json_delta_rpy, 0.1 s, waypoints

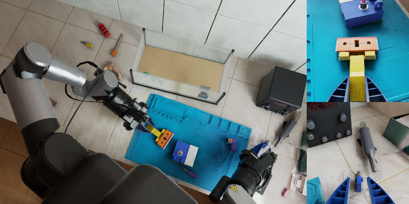R 477 -257 40, 90 -8 -43, -9 -100 0, 25. L 258 136 13, 6 -79 -61, -100 -8 0, 21. Camera 127 12 1055, 21 17 -96, 64 -77 0

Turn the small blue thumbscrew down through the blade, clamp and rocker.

{"right": {"position": {"x": 18.6, "y": -2.4, "z": -27.1}, "rotation": {"roll": 0.1, "pitch": 0.0, "yaw": 0.0}, "grip": 0.24}, "left": {"position": {"x": -0.3, "y": -0.3, "z": 0.0}, "rotation": {"roll": 0.2, "pitch": -0.2, "yaw": 0.2}, "grip": 0.00}}
